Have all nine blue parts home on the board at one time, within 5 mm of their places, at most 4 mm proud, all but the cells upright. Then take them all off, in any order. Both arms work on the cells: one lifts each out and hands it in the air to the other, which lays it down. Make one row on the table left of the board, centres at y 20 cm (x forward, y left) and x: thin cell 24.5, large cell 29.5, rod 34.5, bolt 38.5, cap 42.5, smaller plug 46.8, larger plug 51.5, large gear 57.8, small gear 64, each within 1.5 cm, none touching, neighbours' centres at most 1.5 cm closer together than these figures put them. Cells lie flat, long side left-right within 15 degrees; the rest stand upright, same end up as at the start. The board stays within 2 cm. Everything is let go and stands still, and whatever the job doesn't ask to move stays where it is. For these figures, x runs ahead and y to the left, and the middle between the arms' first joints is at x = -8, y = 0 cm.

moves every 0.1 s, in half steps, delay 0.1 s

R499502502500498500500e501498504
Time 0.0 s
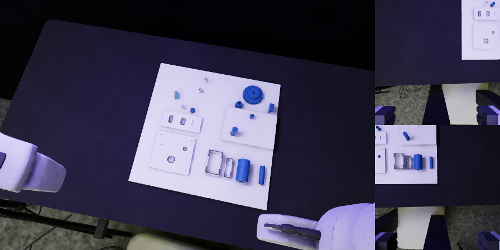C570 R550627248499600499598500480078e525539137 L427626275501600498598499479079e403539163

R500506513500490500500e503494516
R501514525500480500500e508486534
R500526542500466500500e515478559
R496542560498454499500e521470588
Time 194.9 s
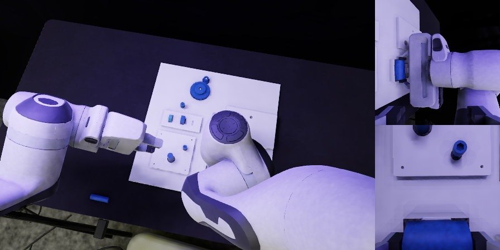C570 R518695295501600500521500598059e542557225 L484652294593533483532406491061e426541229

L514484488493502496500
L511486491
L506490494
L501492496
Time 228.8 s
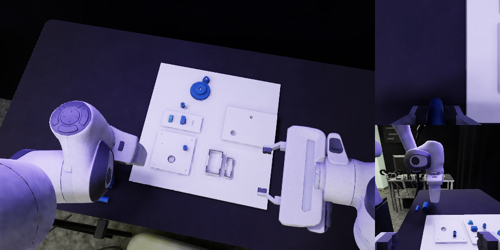C570 R538650281407531519521500598077e607582166 L448687296499600500598501479015e441546228

L485522495
L496526499
L502526501
L499528502
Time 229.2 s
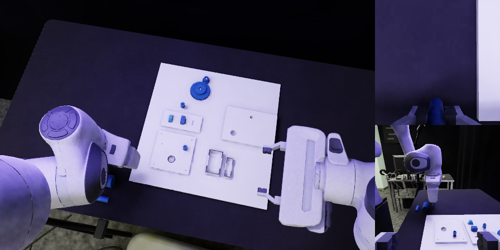C570 R538650281407531519521500598077e607582166 L445689295501600500598499479015e439547230

L499528504
L500528508
L501526511
L502520513
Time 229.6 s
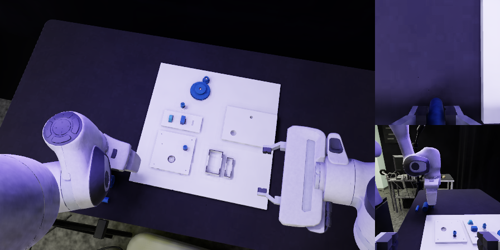C570 R538650281407531519521500598077e607582166 L445693294501600500598499479015e441548232

L503514516
L503510516
L503506516
L502506513
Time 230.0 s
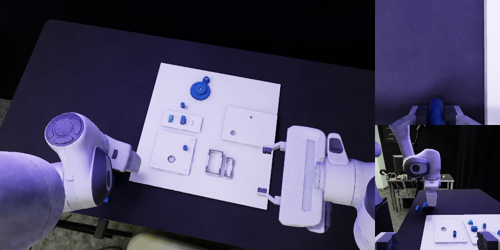C570 R538650281407531519521500598077e607582166 L445695294500600500598500479015e442549234

L501506509
L501504503
L500504500
hold
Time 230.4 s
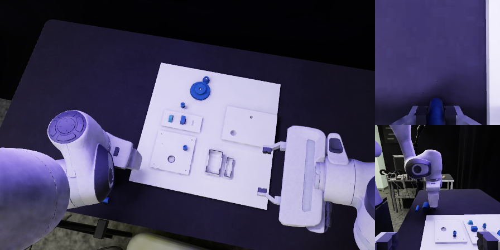C570 R538650281407531519521500598077e607582166 L445696296500600500598500479015e443551235

L501502498
L501502498
L501504498
L501504498
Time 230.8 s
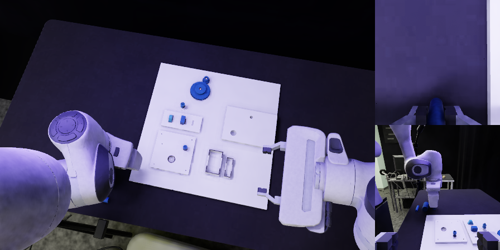C570 R538650281407531519521500598077e607582166 L445696296500600500598500479015e443551235

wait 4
L500500500
L500498500
L500498500500500500521
L500498500500500500521
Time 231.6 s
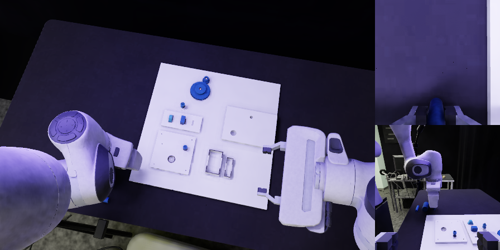C570 R538650281407531519521500598077e607582166 L445696295500600500598500479015e443551235

L500498500500500500520
hold
hold
hold
